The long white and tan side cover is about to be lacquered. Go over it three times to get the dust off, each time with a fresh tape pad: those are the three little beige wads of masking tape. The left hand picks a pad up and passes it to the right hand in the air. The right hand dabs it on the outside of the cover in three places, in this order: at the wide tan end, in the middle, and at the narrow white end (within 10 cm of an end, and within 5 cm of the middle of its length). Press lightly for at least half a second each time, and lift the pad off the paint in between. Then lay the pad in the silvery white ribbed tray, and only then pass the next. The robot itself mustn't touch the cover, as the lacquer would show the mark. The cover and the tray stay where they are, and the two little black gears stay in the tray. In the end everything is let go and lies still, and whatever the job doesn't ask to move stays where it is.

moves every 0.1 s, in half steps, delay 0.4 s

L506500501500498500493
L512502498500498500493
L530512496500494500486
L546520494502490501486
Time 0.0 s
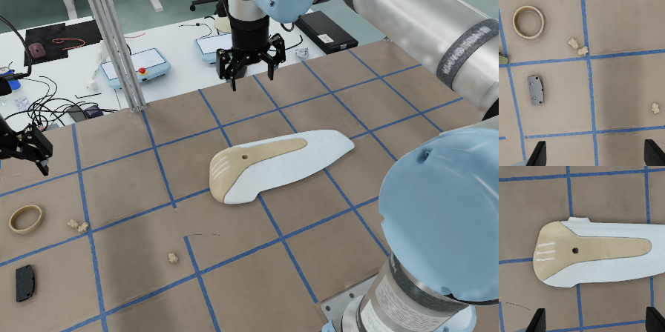C552 R504617405504600508594494533088 L396622341499600494594503533089

L573540492502486501485
L593558490504482500486
L620584489504476500484
L640606484506472501485
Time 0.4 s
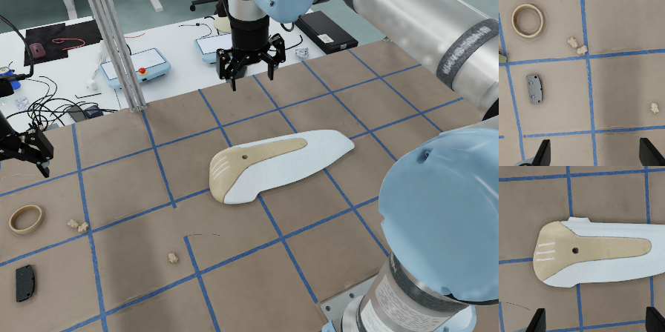C552 R504617405504600508594494533088 L398623340499600494594503534082

L656630482506468501485
L665648480506466501486
L668660479506466501485
L670666479504466500486
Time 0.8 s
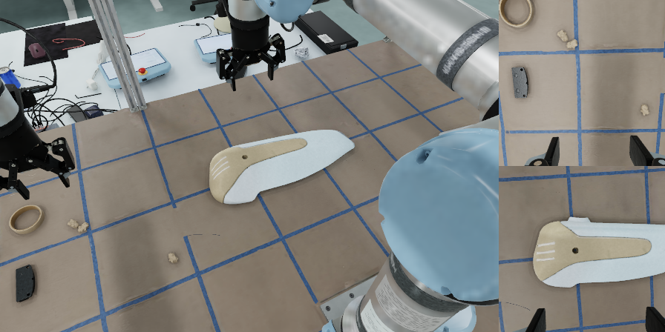C552 R504617405504600508594494533088 L410631339499600495591503542067

L659672479504468500486
L648674481504470500486
L625674482504476500494
L607672485503480499494
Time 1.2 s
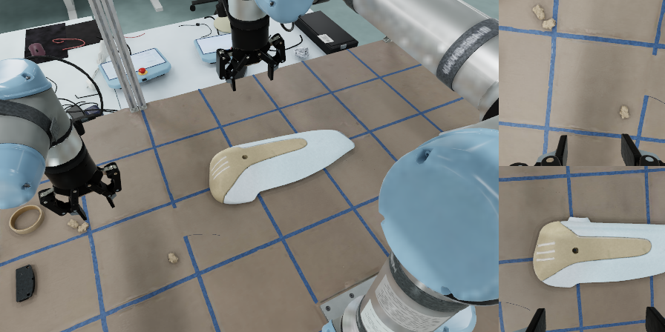C552 R504617405504600508594494533088 L429649337499600498584502554052

L579660488503484499500
L559650490503488499500
L535626493500492500500
L521608496
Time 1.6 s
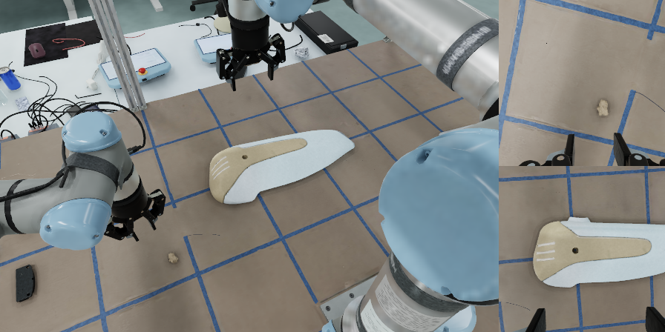C552 R504617405504600508594494533088 L446670335500600499577501564039

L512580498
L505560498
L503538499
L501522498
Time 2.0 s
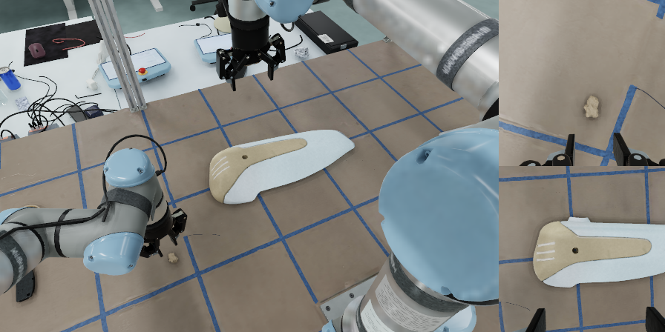C552 R504617405504600508594494533088 L453687334500600500574500567039

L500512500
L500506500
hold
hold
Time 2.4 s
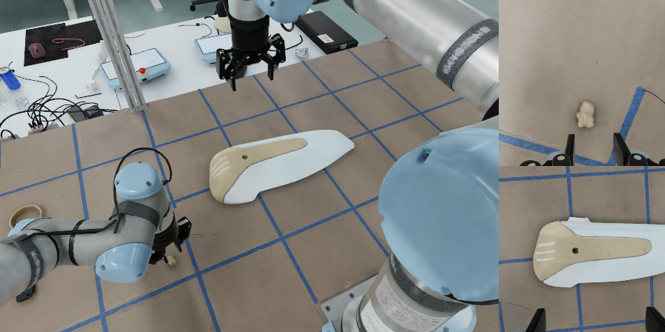C552 R504617405504600508594494533088 L454693334500600499574501567039

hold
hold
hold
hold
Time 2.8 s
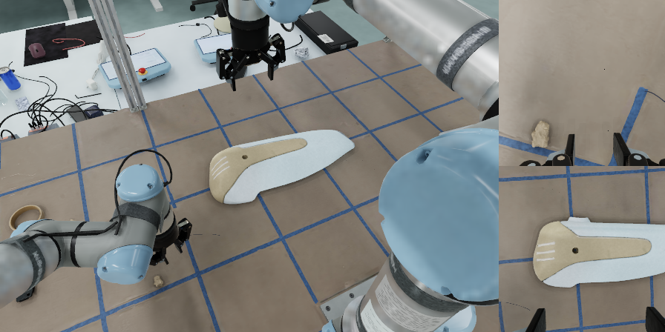C552 R504617405504600508594494533088 L453694334500600499574501567039

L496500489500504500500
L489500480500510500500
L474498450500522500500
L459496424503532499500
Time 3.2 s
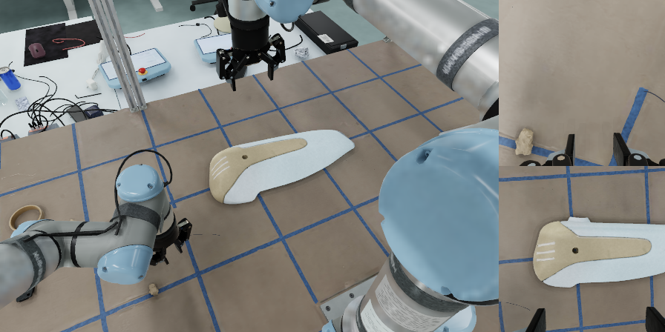C552 R504617405504600508594494533088 L453694334500600499574501568039

L449496400503540499500
L442498386503546499500
L450498398500540500500
L458500416500534500500
L472500444500524500500
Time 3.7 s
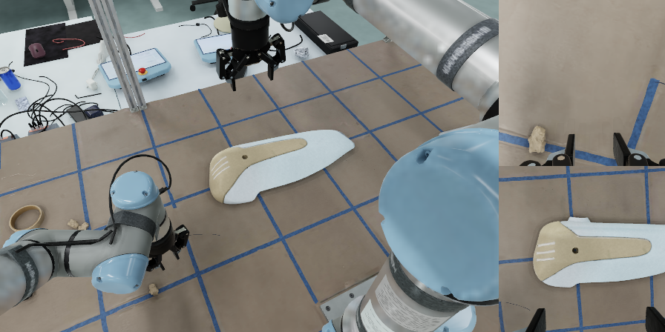C552 R504617405504600508594494533088 L450694327500600499580501560039

L482498466500514500500
L490498483500508500500
L495498491
L497498497
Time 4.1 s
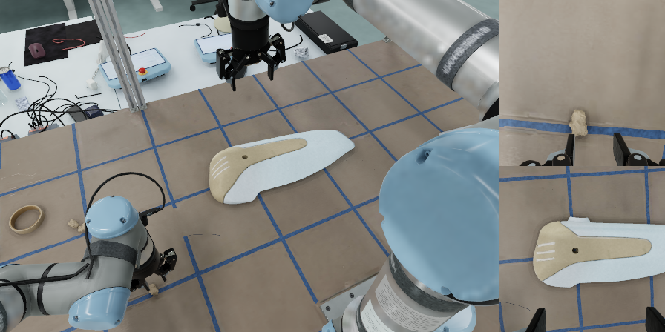C552 R504617405504600508594494533088 L445694315500600500589500546039

hold
hold
hold
hold
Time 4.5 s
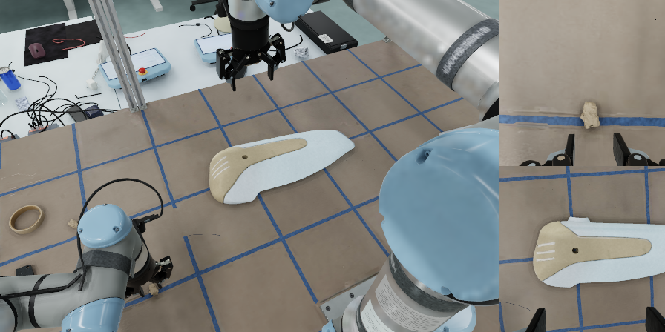C552 R504617405504600508594494533088 L444694313500600500590500543039

hold
L500512500
L501524503
L501546503
L501566503
L500564500
L500554500
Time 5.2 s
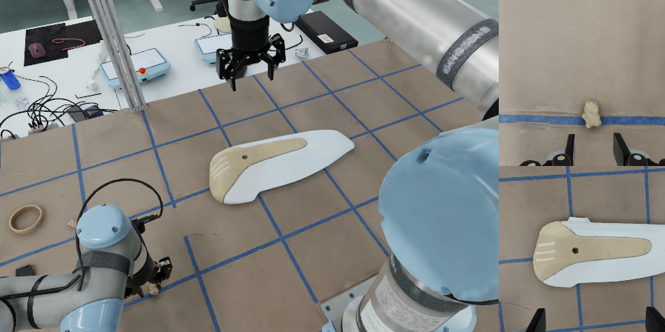C552 R504617405504600508594494533088 L443695313500600500590500543039

L500538500
L500524500
L500514500500500500461
L500508500500500500461
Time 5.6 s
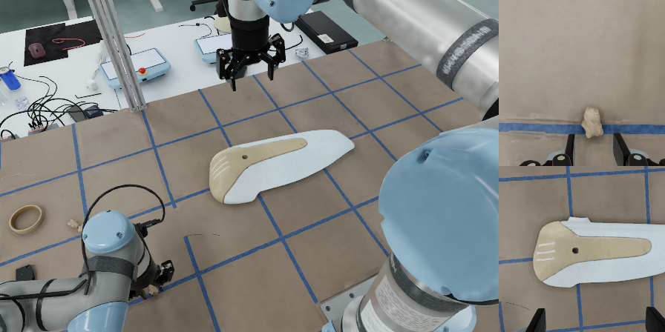C552 R504617405504600508594494533088 L443701313500600500590500543039

L500504500500500500461
hold
L500502500500500500478
L500502500500500500484
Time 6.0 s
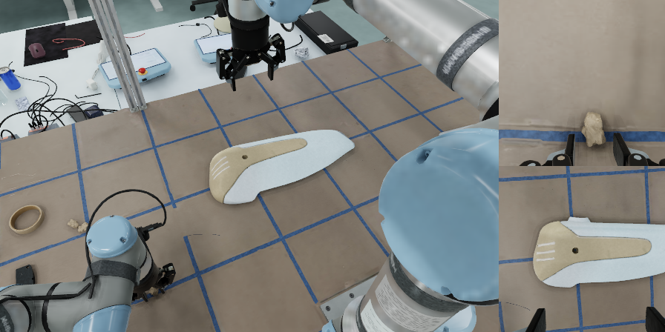C552 R504617405504600508594494533088 L443704313500600500590500543039

L500502500500500500484
R493500497498506504490 L500490500500500500484
R485500494498510506490 L500480500
R464508487493528517480 L500452500
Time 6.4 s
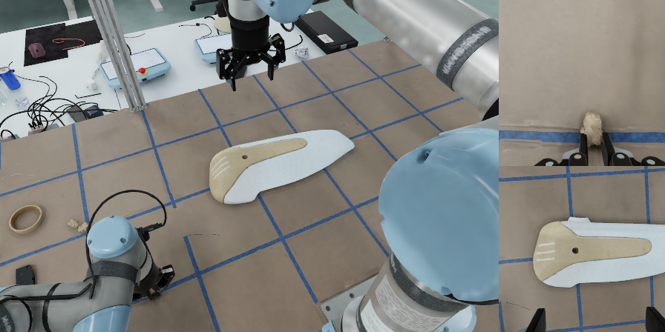C552 R504617405504600508594494533088 L443704313500600500590500543017

R445516481488542523481 L501424503
R417538471479564534480 L500386515503502499490
R394558463471580542480 L500356526503506497490
R375584457461594546480 L499340552506520492490
R362602452453602549480 L499332574509534484490
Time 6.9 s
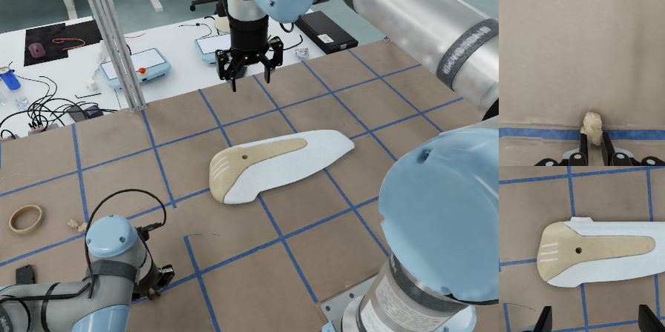C552 R502617404501600506596498527078 L443702313500600499590500543017

R356616449445606548479 L499348604515556476490
R353624448437608545481 L498368627522574470490
R354630446430606542490 L499402645532592466490
R352632445423602539491 L498432656540604463490
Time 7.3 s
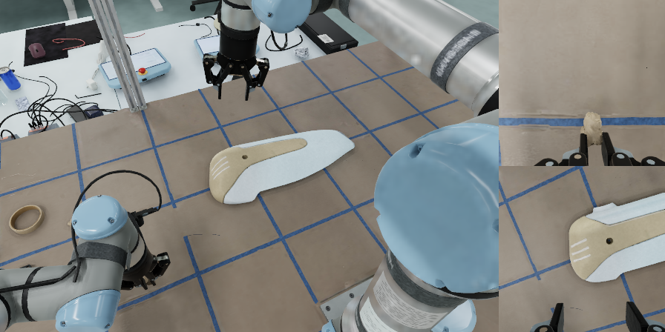C552 R489625399483599497598517492058 L443685317502600501592498539017

R356628445420596535500 L498458662549610462490
R362622447417588532500 L497476664555612463490
R381606453426574525500 L495484668563610466490
R399590461435560520500 L495490668569608466490
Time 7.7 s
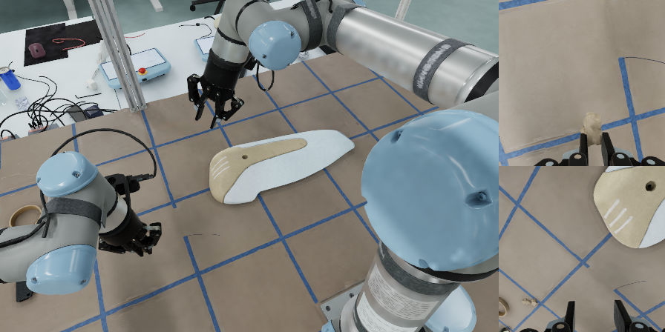C552 R471640394460590484580526445038 L443671333516598507598483507017

R428564471451542514500 L494492667575604471490
R450544479466528509500 L494492665581600474490
R471528487478516506500 L494492650577590477490
R483516493488510503500 L495494637574578480490
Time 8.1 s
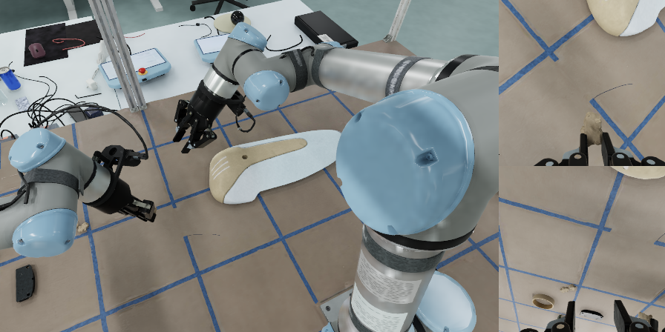C552 R455654388442577475552511415039 L443668352537591516586472458017

R491508496495504502500 L497494610561560485490
R496504498 L496494585549546488490
R499504497 L498496556533528495490
R499502497 L498496534521518496490
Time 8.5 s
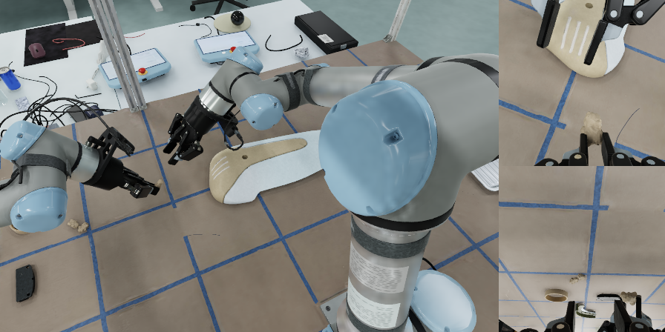C552 R449659386436571471542501409039 L443668371556579525558484420017

L498496519512508498490
L501496509505504498490
L500496504
L499496502
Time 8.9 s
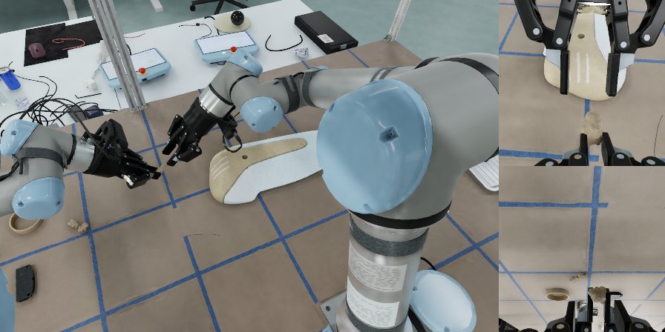C552 R449659385435571471541500409039 L442668381564572528543498410017

hold
hold
hold
hold
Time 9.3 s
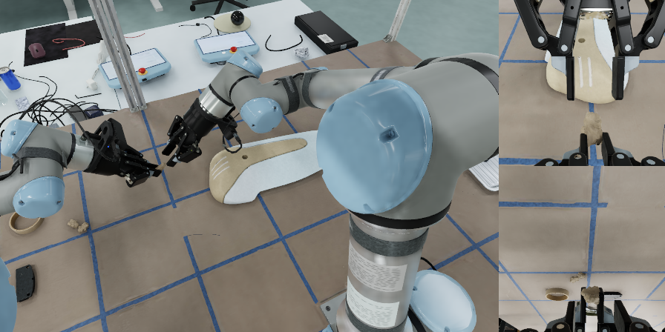C552 R449659385435571471541500409039 L442668382565571529541500409017

hold
R496504498
R492506499
R481514494
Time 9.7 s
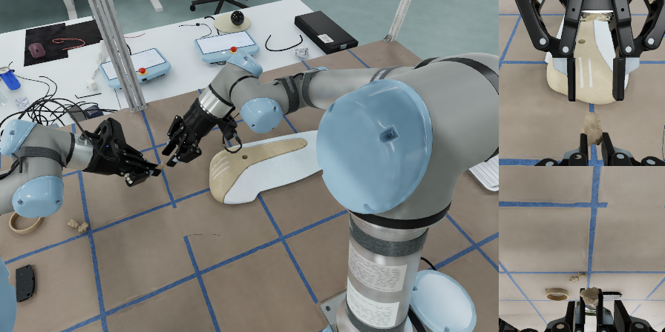C552 R449659385435571471541500409039 L442667382565570529541499409017

R472522490
R470524489
R470524489
R478518491
R483514493
R491510496
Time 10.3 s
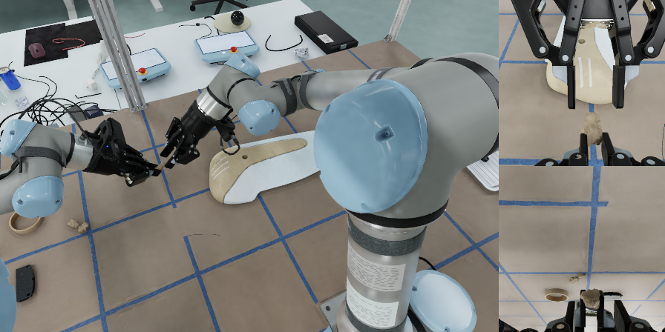C552 R446661384435571471541500409039 L442667382565570529541499409016

R494506498
R496504498500500500461
R498502499498500499461
R500502500500500500461
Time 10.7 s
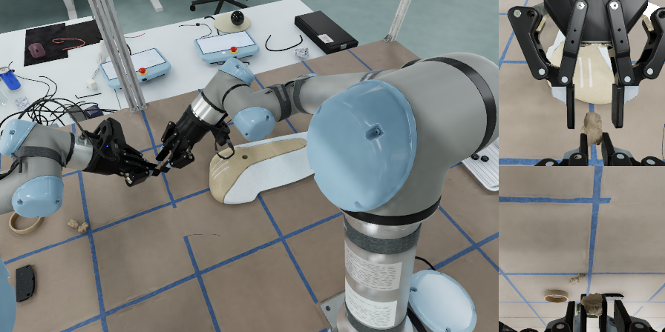C552 R444663383435571471541500409039 L442667382565570529541499409016

hold
R500500500500500500478
R501500498500500500483
R501500498500500500483
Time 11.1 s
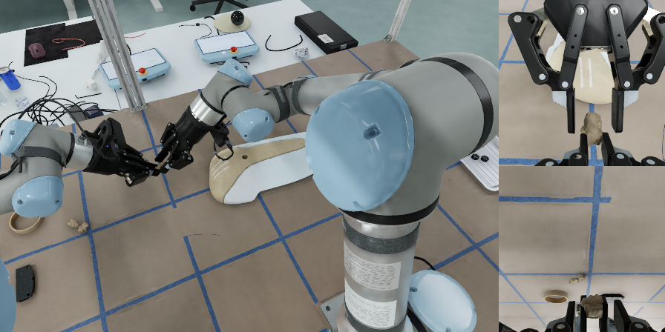C552 R443664383435571471541500409022 L442667382565570529541499409016

R501500498500500500483 L499500502502500501523
L499500502502500501523
R508494501 L492492499501500503523
R515488504499500497490 L485484496501500503523
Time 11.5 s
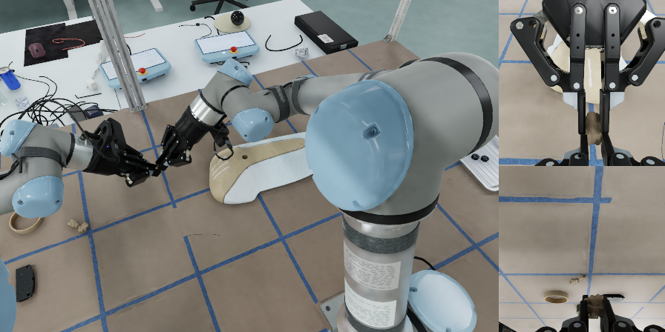C552 R443664383435571471541500409017 L442667382565570529541499409016

R537486516505500489490 L459476484501506509513
R554486526509500480490 L434470476504510517500
R590498539518500462490 L400484470506524531500
R618512549526500446490 L374502463511534546500
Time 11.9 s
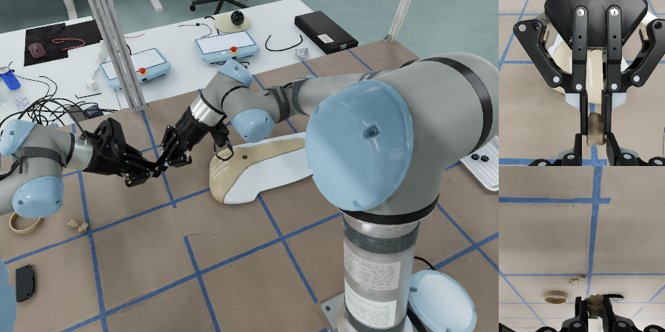C552 R444664383436571471541500409017 L442667382565571529541500409039

R654530562533500427490 L339528455510552563500
R682542574539500414490 L309548448511564576500
R685554575542500413490 L287568443508576584500
R682562572541500415490 L272580439502584586500
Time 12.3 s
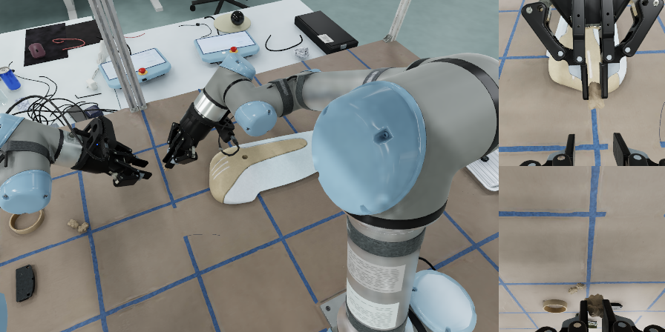C552 R451664386444578474541499409017 L433664379560575527535505407039

R654566562535500428490 L272590439497588584500
R627568550528500440490 L276596439489588580500
R587564535520500459490 L303598446486578568500
R555562524511500474490 L330598455484568556500
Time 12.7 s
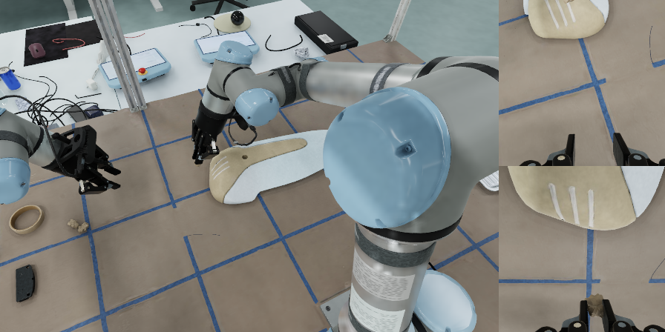C552 R472670394474596488541499409017 L411671373539590518505517402039

R531552513506500485490 L375590466487548540500
R516542509503500493490 L414584476490534528500
R508532506 L449570482493520517500
R503524503 L472556488496512509500
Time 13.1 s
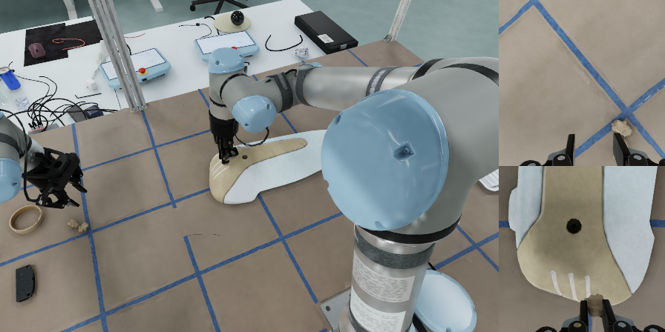C552 R486678399497600498541500409017 L385682367512599505467509406039

R501518503 L486540492496506505500
R501512503 L493526495
R502510501 L497516497
R503508499 L499510497
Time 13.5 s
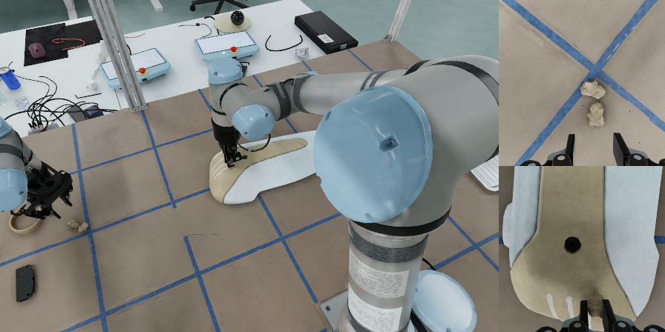C552 R488683400500600499541499409017 L375691364501600501454501411039

R503506499 L499506497
R503506497 L501504498
R503506497
R503506497
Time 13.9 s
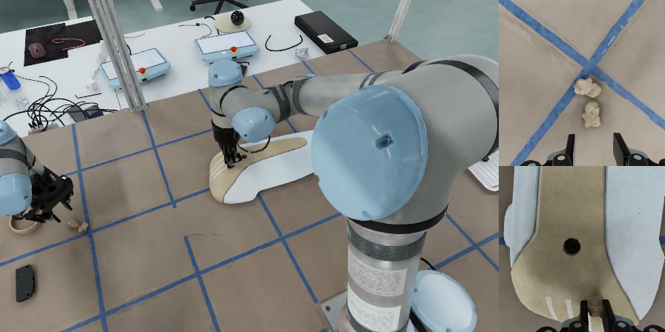C552 R488684401500600500541500409016 L374694364500600500453500412039

R503506497
R503506497
R503506497
R503506497
R503506497
R503506497
R503506497
R503494497
R503482497
R512470503
R520458509
R547460527
R574468540
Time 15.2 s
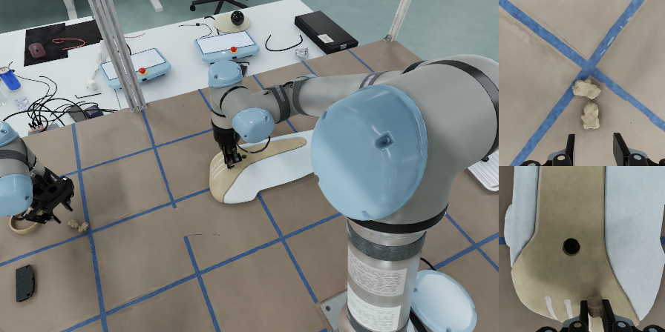C552 R488684400500600500541500409016 L374694364500600499453499412039

R616480560
R649488575
R672494587
R685496592
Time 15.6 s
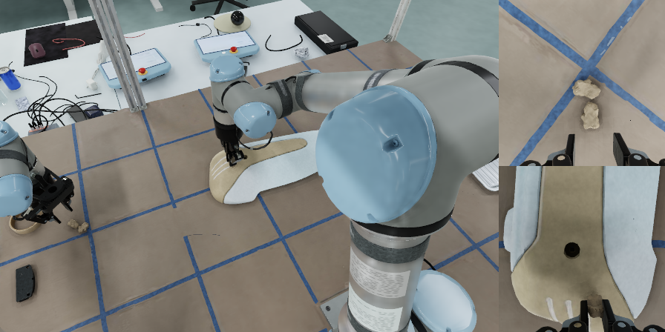C552 R491680402500600499541499409016 L374694364500600499453499412039

R672504587
R654510577
R616522559
R584530543
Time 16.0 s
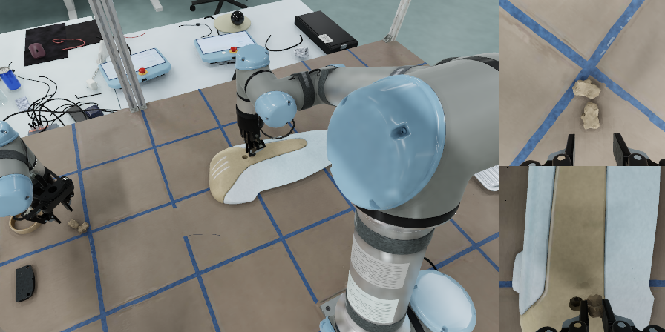C552 R509679411500600499541499409016 L374694364500600499453499412039

R552534527
R530534515
R516528509
R508522506
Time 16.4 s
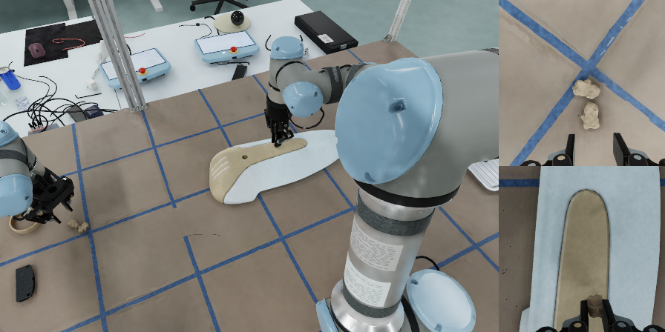C552 R526681419500600499541499409016 L374694364500600499453499412039

R505516504
R503512503
R502508501
R502506501
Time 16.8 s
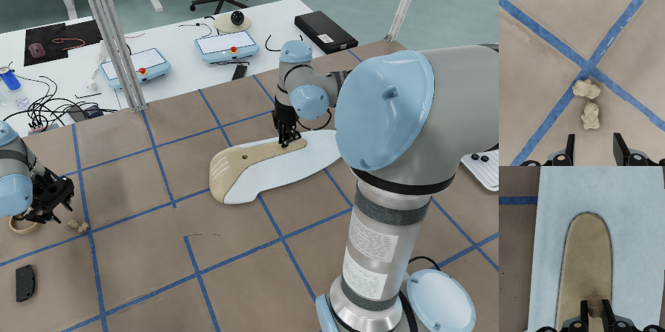C552 R530685421500600499541499409016 L374694364500600499453499412039

R502506501
R503504499
R503504499
R503504499
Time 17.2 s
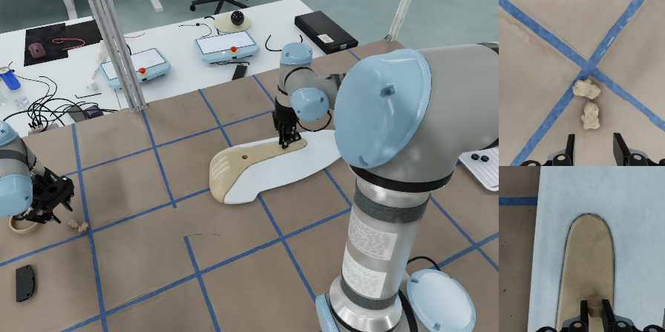C552 R530686421500600500541500409016 L374694364500600499453499412039

R503504499
R503504499
R503504499
R503504499
R503504499
R503504499
R503504499
R503492499
R503480499
R509468504
R518456510
R546460529
R571470542
R613482562
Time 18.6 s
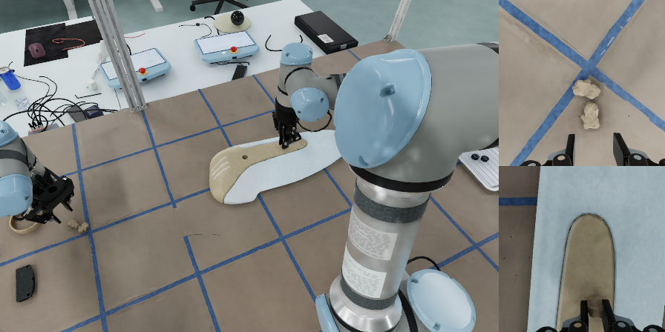C552 R530685420500600499541499409016 L374694364500600499453499412039

R646490580
R669502592
R684514599
R670528590
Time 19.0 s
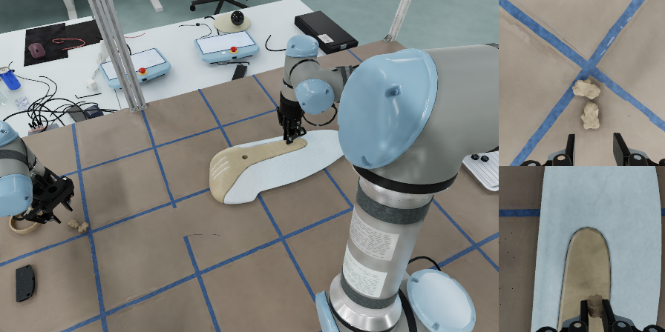C552 R536681424500600499541499409016 L374694364500600499453499412039

R653540581
R616548560
R583552544
R551546528
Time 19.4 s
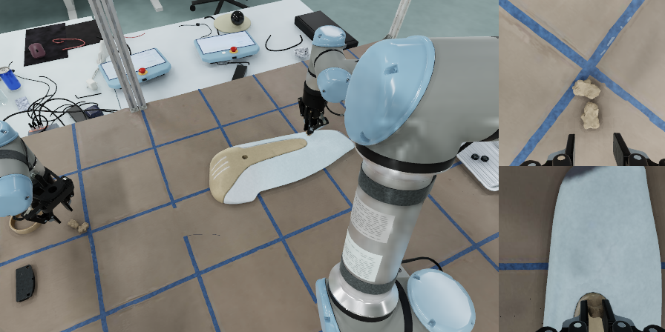C552 R556682435500600499541499409016 L374694364500600499453499412039

R530540517
R515532511
R508524506
R506518502
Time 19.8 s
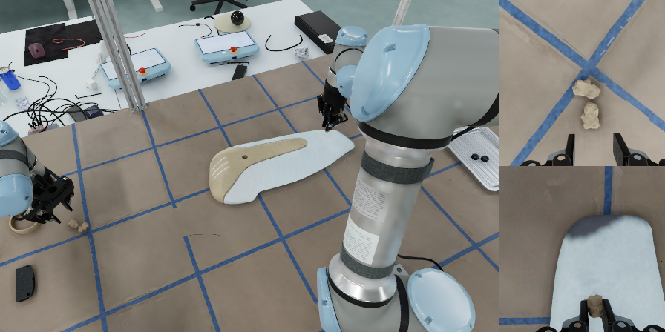C552 R569688441500600499541499409016 L374694364500600499453499412039

R504512502
R504508502
R502506501
R502506501
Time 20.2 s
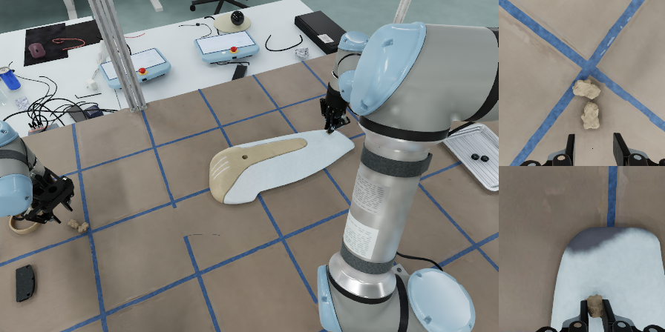C552 R570692442500600499541499409016 L374694364500600499453499412039

R502504501
R502504501
R502504501
R503504499
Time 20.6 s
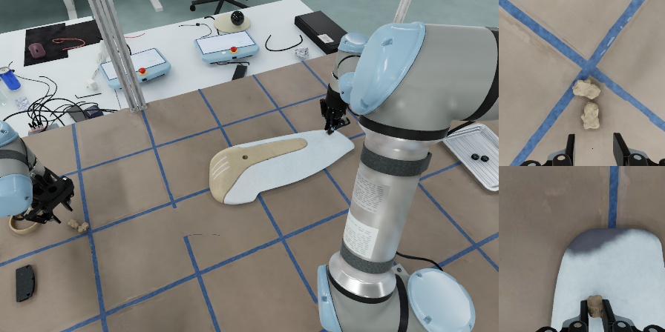C552 R571692443500600500541500409016 L374694364500600499453499412039

R503504499
R503504499
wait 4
R502492501 L497512501
R500480500 L497524503
R507464499 L497546503
R513450499 L497568501
R543452501503500497490 L497564501
R572462500505500493490 L498556499
R618476499508500486490 L498540499
R657486495511500481490 L499526497
R691490495514500473490 L501516498500500500462
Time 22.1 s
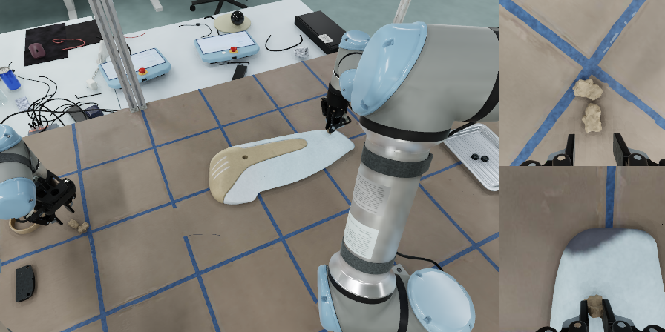C552 R571689442500600499541499409016 L374700364500600500453500412039

R716492493517500466490 L501508498500500500462
R732492493517500461490 L500506500500500500462
R741494492518500458490 L500504500
R745494492519502456490 L500504500500500500478
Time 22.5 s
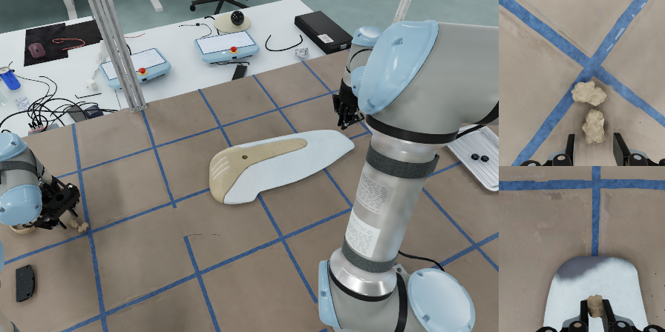C552 R586686442506600502541500409016 L374704364500600500453500412039

R748496491519502456490 L500502500500500500485
R747506488519502456490 L500502500500500500485
R747514488519500456490 L501502498500500500485
R747524487519500456490
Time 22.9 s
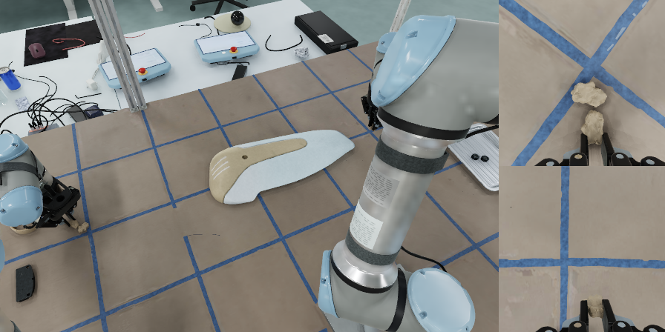C552 R613686441521597510541500409016 L374704364500600500453500412016

R747532487519500456490
R738538487518500458490
R730542488517500460490
R699546488515502465490
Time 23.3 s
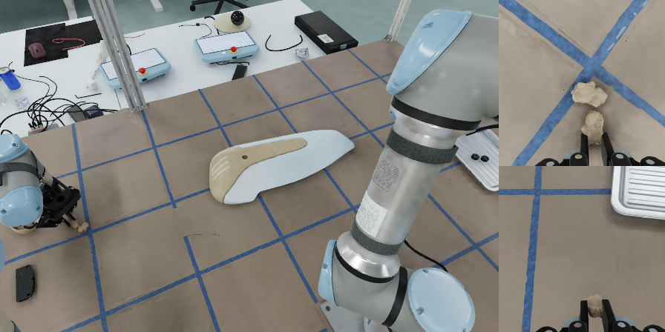C552 R642687440539591517541500409016 L374705364500600500453500412016

R670548488513502471490
R625544493509502478490
R587540494507500483490
R554534497504500491490
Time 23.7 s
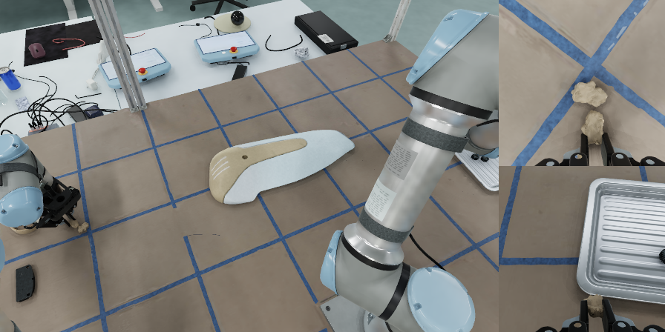C552 R670692439553581524541500409016 L374705364500600500453500412016

R531528498502500494490
R518520499
R509516499
R506508501501500498517
